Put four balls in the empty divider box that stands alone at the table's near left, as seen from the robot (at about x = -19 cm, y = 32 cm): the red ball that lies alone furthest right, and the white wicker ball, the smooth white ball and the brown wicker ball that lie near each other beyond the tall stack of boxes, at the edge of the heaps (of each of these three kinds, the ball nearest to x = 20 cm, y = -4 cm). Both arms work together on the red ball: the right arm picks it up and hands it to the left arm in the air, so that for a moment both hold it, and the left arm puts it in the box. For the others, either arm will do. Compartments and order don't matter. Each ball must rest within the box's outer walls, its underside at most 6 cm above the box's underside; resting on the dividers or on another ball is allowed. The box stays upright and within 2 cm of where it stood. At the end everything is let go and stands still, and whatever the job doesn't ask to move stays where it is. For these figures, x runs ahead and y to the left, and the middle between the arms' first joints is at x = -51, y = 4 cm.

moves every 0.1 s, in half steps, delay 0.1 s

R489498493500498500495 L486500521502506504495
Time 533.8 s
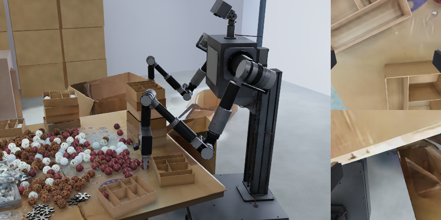C520 R479694797501600498489503599082e538681815 L476690590495600502487497599082e545675591

R481498490502496502495 L475500534501510508495
R468494483502494502492 L458498560503516512492
R458494478500492502492 L444498581505520515492
R444490472500490504492 L436498594506524517492
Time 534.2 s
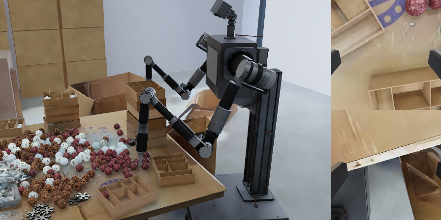C520 R473693794500600497487503599073e534680813 L469690600488599505496495600073e544674594

R439490468502488504492 L432498602506528521492
R431490463501488506492 L429500603506528521492
R430490461499488506495 L429502603506528519494
R430492461500486504500 L430500601506528519500
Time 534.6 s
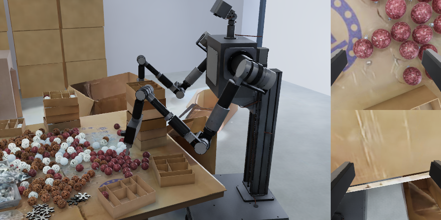C520 R457691785496600496478503597061e523674808 L452689626474595515521491597062e539673602

R428494461502486504500 L432502602506526519500
R428496461501488506500 L430504601506526519500
R428498461501488506500 L430504601506528519500
R428502461502488504500 L430506601506528521500
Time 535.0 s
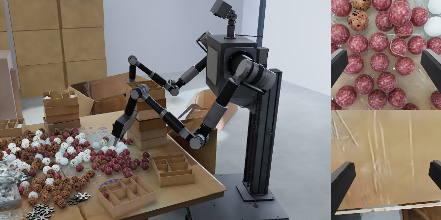C520 R443690777492600495470502595061e515669803 L438689647466591524540491591061e535670607

R428504461500488504500 L430508601506526521500e470476501
R428506461499488506500 L432510602506526519500e462470496
R429510463501488506500 L428512595504526519500
R443524470502490504500 L428512597506526519500
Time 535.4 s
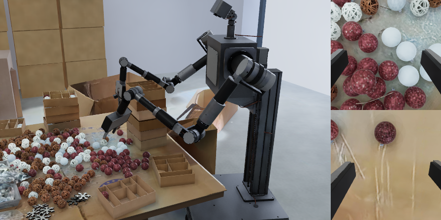C520 R427691768489599494461502592061e508663798 L422691671459583537560494580061e528664610

R452536475502492502500 L430510601506528519500
R477546490 L440532580503518512500e458454516
R500548502 L450554559501506506500e462456514
R509542507 L469556527
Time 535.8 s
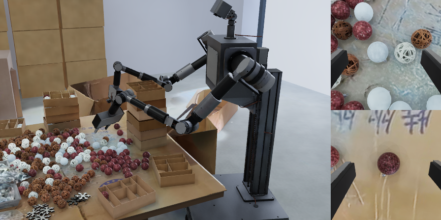C520 R419698762486599493457501590061e505660795 L407697692456576547573499569061e520656616

R509532507 L485548509
R505518507 L494528501
R503508506 L498508496e495494489
R501504506 L497502492e495496485
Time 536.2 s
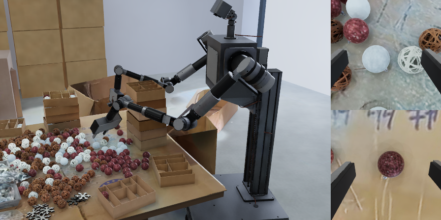C520 R420702762487599493457501590061e507662795 L406703695456577547573499568061e518653618

R501504506 L497504490
R501504506 L499504492
R502502504 L499504492
L499502494
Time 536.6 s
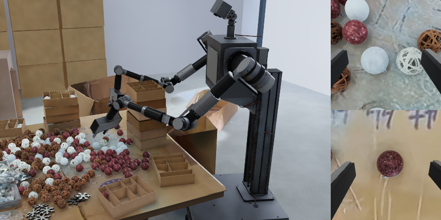C520 R420702763487599493457500590061e507662795 L406703695456577547573499568061e517652617

hold
hold
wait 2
R500522500500500500495 L494518499500500500495
R502542502500500500495 L486536499500500500495
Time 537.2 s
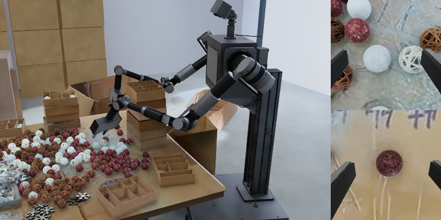C520 R420703763487599493457500590060e507662795 L405703694456576547573500569060e517652617

R508550503500500498495 L486546497500500498492
R508552503 L486546499500500498492e482478500
R508548505 L488542503500500500495e482476500
R508542505 L490538503
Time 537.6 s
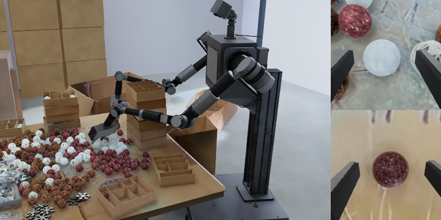C520 R421713764487599493457500590054e510665796 L402713694456576548573499569051e515649618

R508536503 L491532505
R508532503 L493526509
R506520503500500500495 L495516506500500500495
R502508502500500500495 L498508504500500500495e488486495
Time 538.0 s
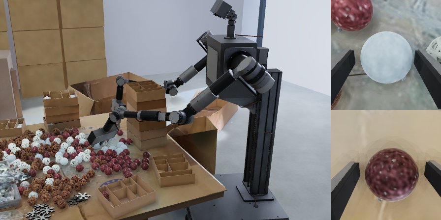C520 R422720764487599494457500590052e513667796 L401720695456577547573499569048e513646621

R500502500500500500492 L500502502500500500492e491488491
R500500500500500500492 L500500498498500500492
R500500500500500500492 L500500498500500500492
R500500500500500500492 L500500500500500500492
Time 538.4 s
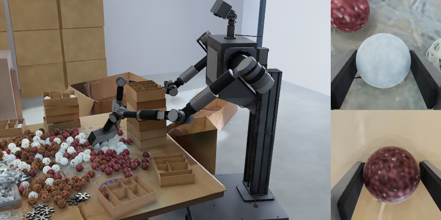C520 R422721764487599494457500590041e513668797 L400720696456576547573499569038e512644621

R500500500500500500492 L500500500500500500492
R500500500500500500492 L500500500500500500492
R500500500500500500492 L500500500500500500495
R500500500500500500495 L500500500500500500495
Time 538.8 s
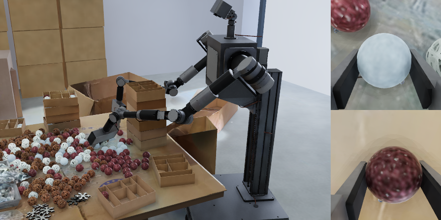C520 R422721764487599494457500590037e513668796 L400720695456576547573499569035e512645620

R498486498500500500495 L505478494500500500506
R494470497500500500506 L509456489
R489452493 L523436470
R483438488 L534422457
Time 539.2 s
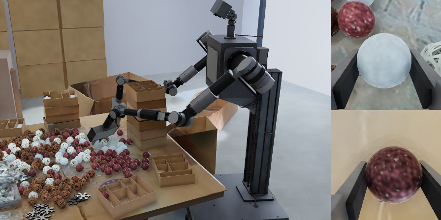C520 R422717764488599494457500590037e512666796 L402712694456576547573499569036e513647614

R476432476494502501500 L551436429e529536394
R472430461486504501500 L563450410e540538383
R472444455472508497500 L573470397
R475456451460512494500 L575478397
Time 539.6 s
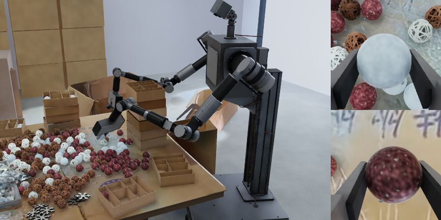C520 R417704758488598486459508591037e506661793 L413699679456576547573500568036e520654594

R477466449458514494500 L575480397
R475470447458514496500 L577480397
R481472444458512496500 L580484400
R485472444458512494500 L586486404e581520416
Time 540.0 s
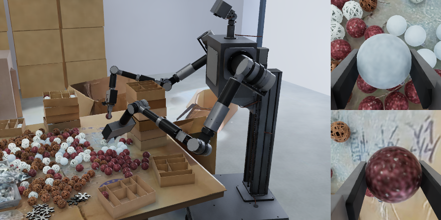C520 R412695746488588455469540586037e504658791 L432694655456576547573500568036e534660570

R490474443456512494500 L594490409493494487500e561506434
R494474441456514496500 L597494415488490475500
R498476441458514494500 L600494426483486464500
R500476440458512494500 L604498428481482454500
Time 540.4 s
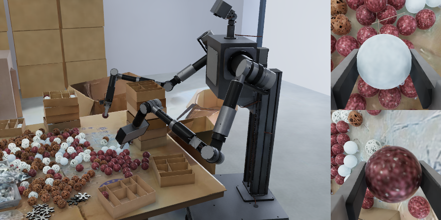C520 R409689733486570430479567571037e506659787 L454694636469587538566492574036e543659558

R502474440456512494500 L606498440479482452500
R504476440456512494500 L608502446479482454500
R506478442458512494500 L609504453479482454500
R506478444460512494500 L611506451479480452500e491500507
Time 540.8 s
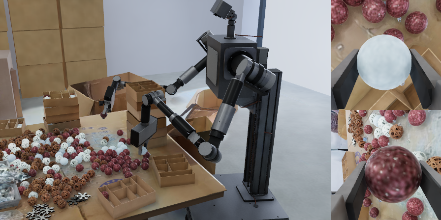C520 R410683721481545413488587548037e511662781 L478695624500598520550483585036e541655554

R507482452466510495500 L596520461487488471500e525516494
R506486458472508497500 L581534474495496489500
R505490470480506498500 L564540480
R504492478486504497500 L541536488
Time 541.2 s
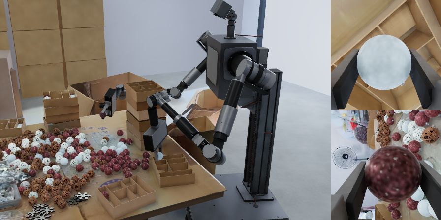C520 R410680713476528407492595531037e516664775 L494699618512598514543482589036e545657552

R501496490492502499500 L521518494
L508504497
L500500500
hold
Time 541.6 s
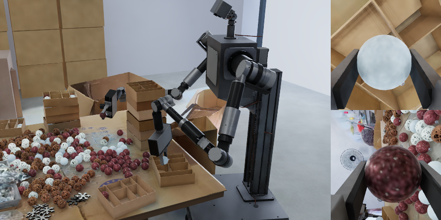C520 R411679711475523406493596526037e518665773 L498703617513598514543482589036e550658550

hold
L501514490
L502528482
L501534486
L503536492
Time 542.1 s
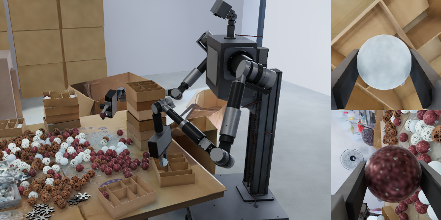C520 R411679711475523406493596526037e518665773 L498705616512598514543482589036e552658549

L502520498500500498514
L500506500500500498512
L498500500
hold
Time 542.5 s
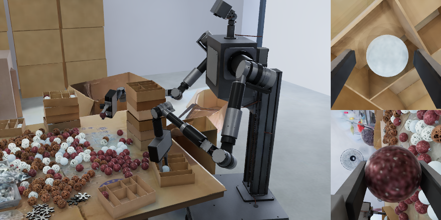C520 R411679711475523406493596526037e518665773 L498709615513598514542482589048e553659549

hold
hold
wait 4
L500478500
L498456500
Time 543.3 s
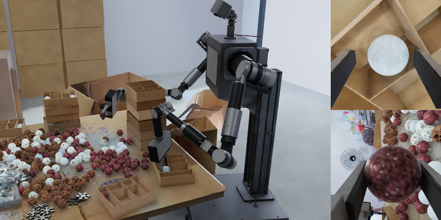C520 R411679711475523406493596526037e518665773 L499709614513598514542482589048e553659549

L473448505504504504512
L453448511507506509512
L423446522513510515500
L400448530516516520500
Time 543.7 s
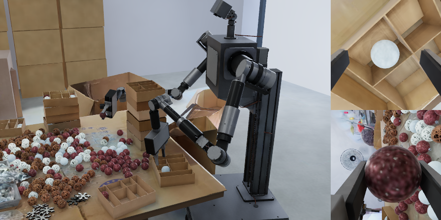C520 R411679711475523406493596526037e518665773 L490697617508598518548480585060e546655551

L393450542516518520500
L393450550516518522500
L394450556518518522500
L396450558518518520500
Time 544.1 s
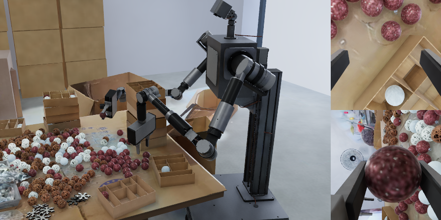C520 R411679711475523406493596526037e518665773 L467687627497595531563478574060e535651557

L401452566518518520500
L404454573518518522500e452492558
L413456584518520522500e455496564
L420456595520520520500
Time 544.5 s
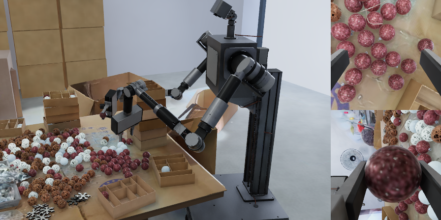C520 R411679711475523406493596526037e518665773 L446678643487589544577480561060e525648567

L428458599518518520500
L434460602518518522500
L441462607518520522500
L447466609518520520500
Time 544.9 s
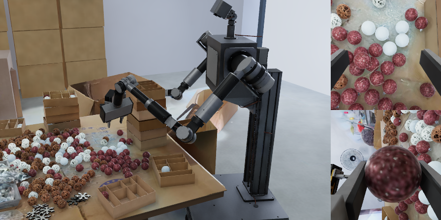C520 R411679711475523406493596526037e518665773 L432669664481579558587486547060e517646581

L448466613518518520500
L450466614518518520500e474488584
L450464614518520520500e473482588
L450464616518520520500
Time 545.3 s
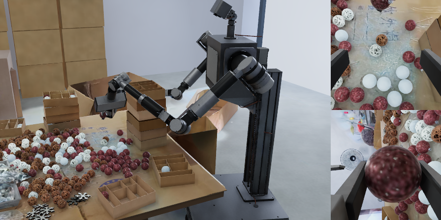C520 R411679711475523406493596526037e518665773 L422663685479569570594494534060e512644594

L462494601511512511500
L469526585506504505500
L482536557
L495536532
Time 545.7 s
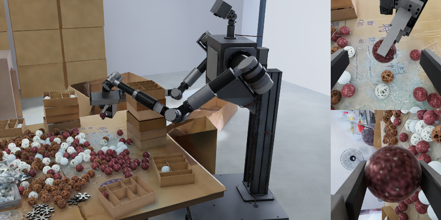C520 R411679711475523406493596526037e518665773 L414663705479561576597500526060e508638608

L499522514e496494502
L500508504e495492493
hold
hold
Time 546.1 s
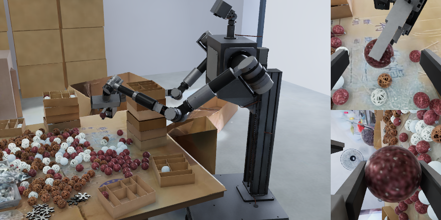C520 R411679711475523406493596526037e518665773 L414668708480561576597499526060e507638611

hold
L493514507500500500495
L486526515500500500495
L486532521
L488532523
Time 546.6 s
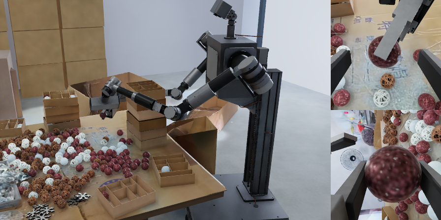C520 R411679711475523406493596526037e518665773 L411673710480562576597500526056e507636613

L492532521e491480513
L494530520e491480509
L495526514
L497522514
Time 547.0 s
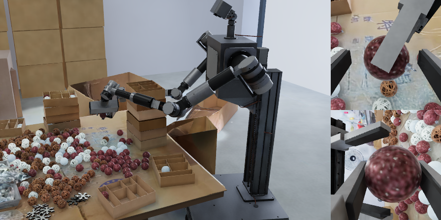C520 R411679711475523406493596526037e518665773 L410678713480561576597499526056e506634616

L499512510500500500495
L500506504500500498495
L500502502500500500492e495490493
L500500502500500500492e495492491
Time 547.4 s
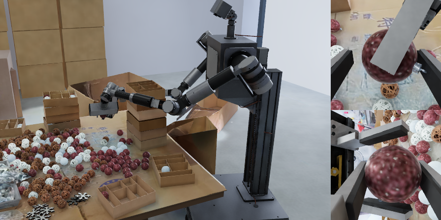C520 R411679711475523406493596526037e518665773 L409681715480561576597499526050e505632618

L500502498498500500492
L500500500500500500492
L500500500500500500492
L500500500500500500492
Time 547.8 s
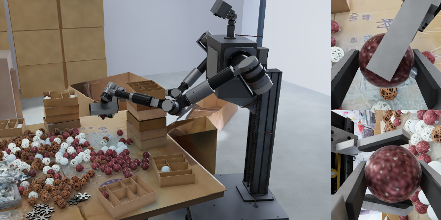C520 R410679711475523406493596526037e518665773 L410681715480561576597499526039e505631618

L500500500500500500492
L500500500500500500492
L500500500500500500495
R500500500500500500534 L500500500500500500495
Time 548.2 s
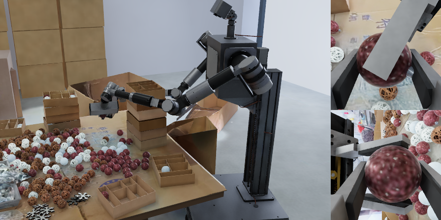C520 R410679711475523406493596526037e518665773 L410681716480561576597499526036e505631618

R500500500500500500534 L500500500500500500506
R500500500500500500511
hold
hold
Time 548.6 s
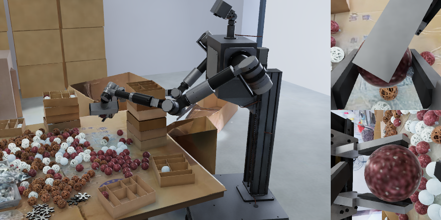C520 R410679711475523406493596526070e518665774 L410681715480562576597499526036e505632616

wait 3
R503498510 L494506477
R506496519 L488512455
R507492531 L498516423498498498500
R508490539 L512518403494498497500
R509492551 L539518389481496492500
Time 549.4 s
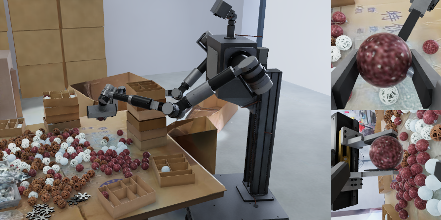C520 R412677716475523406492596526070e518666776 L409682701480563575596499526036e506634607

R510494559 L565516388469494487500
R508496559512492503500e487504547 L575514391465494486500
R507500555521486506500e470494555 L575514391465494486500
R503502555525482509500 L577512391465494486500
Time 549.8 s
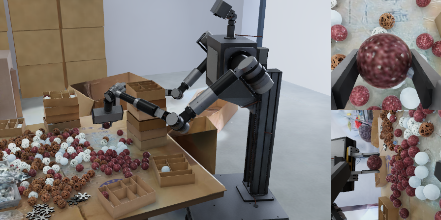C520 R415677728480530407489594532070e516666783 L424685678485581556595495532036e510638588

R503500553527482509500 L577510395465494486500
R501498552527482511500 L582510400465494486500
R501500552527482511500 L588510404465494486500e522512460
R501500552527482509500 L593510411465494486500e525522472
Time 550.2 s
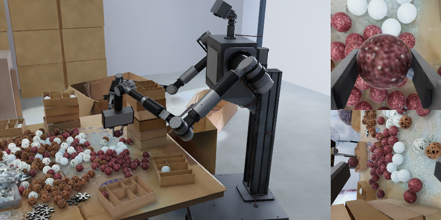C520 R416677737489545411479586546070e510663791 L440687658491593535592495538036e513637576

R503500553527480509500 L599510419467494485500
R501500552527480511500 L602510424467494485500
R501498552527482511500 L608510428465494486500e525528486
R503500553527482509500 L613510435465496486500e528542501
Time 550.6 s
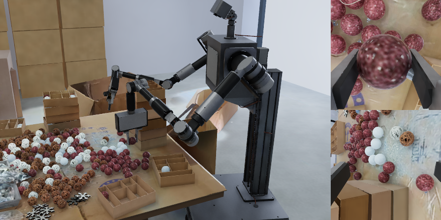C520 R417678748498561421465573558070e503657799 L461689640501600509590495544036e517640570

R501500550527482509500 L616512445467494485500
R501500550525482509500 L616510447467494485500
R503498551525482511500 L618508447467494485500e533554515
R501500546523484508500 L618510449467494485500e543570528
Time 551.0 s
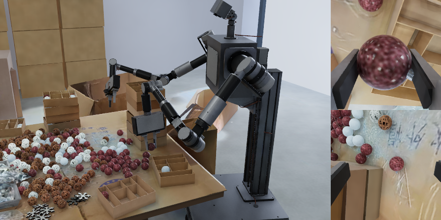C520 R418679760504577437450556566070e498651804 L489691625514597479586498550036e524649570

R500500540521486508500 L621512458469494485500
R501500534518488506500 L606526462481498490500
R501500528516490506500 L589540471492500495500e573562493
R502498520512492503500 L564540478e570560501
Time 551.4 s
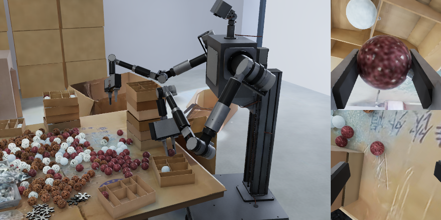C520 R418679767505585447442546567070e496649807 L509695617521592466585500553036e532659571

R500498516508494503500 L545536494
R499500508 L522518496
L508506497e510508503
L500502500e505506507
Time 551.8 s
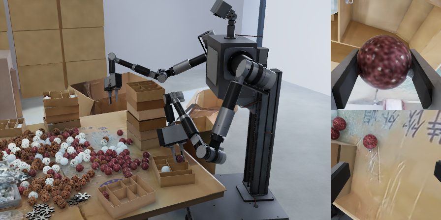C520 R418679769505587451439541567070e496648808 L517700615522591466585500553036e541666571

hold
hold
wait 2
L502514500
L504528500
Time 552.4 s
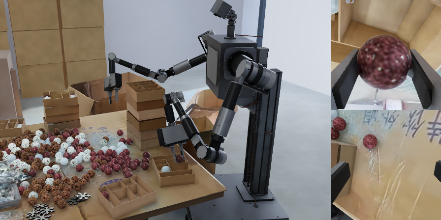C520 R418679769505587451439541567070e496648808 L517701616521592466585500553036e542667571

L504536500e529524511
L502538498e534530518
L504538502
L502536500
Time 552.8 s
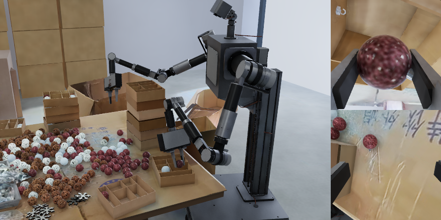C520 R418679769505587451439541567070e496648808 L517708616521592466585500553036e547671572

L502532500e527520513
L502530498e530524519
L504518502500500498514
L502504500500500500511
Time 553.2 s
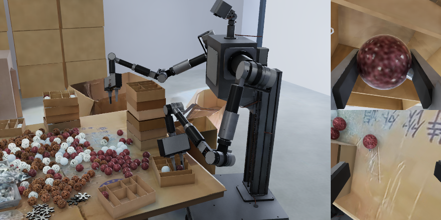C520 R418679769505587451439541567070e496648808 L517714616521592466585500553040e551674574

hold
hold
hold
hold
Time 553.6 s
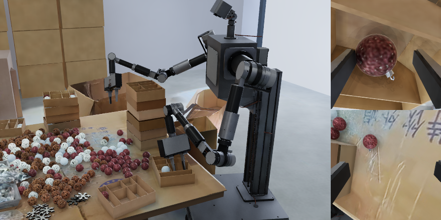C520 R418679769505587451439541567070e496648808 L517715616522591466585500553047e551674574

hold
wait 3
L500478500
L500456500
L494444503
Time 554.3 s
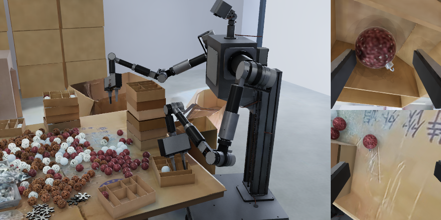C520 R418679769505587451439541567070e496648808 L518712615522591465585500553047e551674575

L487438505e482504536
L459442512510502505513e473496529
L432450521519502510513
L403460526525500515500
